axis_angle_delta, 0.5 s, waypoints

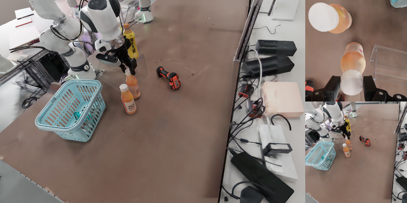R 440 -52 199, 1 18 -98, -99 10 1, 39. Camera 874 -607 718, -33 57 -75, 92 38 -11

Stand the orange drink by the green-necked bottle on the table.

position: 0.1 0.2 -1.1; rotation: -0.23 -0.74 0.64 0.3; gripper: 0.0
